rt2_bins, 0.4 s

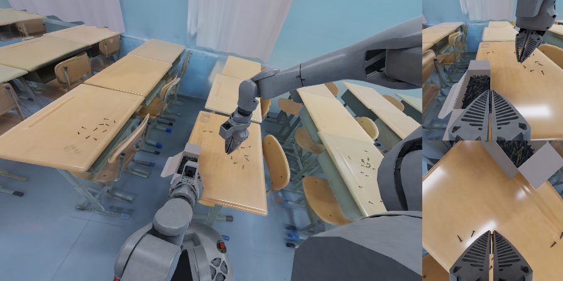R 475 -293 44, -1 0 -100, 92 40 -1, 5. L 380 -103 55, 73 -34 -60, -43 -90 0, 2. Base. Head -18 48. Camera 54 8 613, 63 -29 -72, -26 -95 17

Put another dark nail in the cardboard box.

0 122 173 152 135 133 169 255 128 128 128 128 128 128 255 128 128 128 128 128
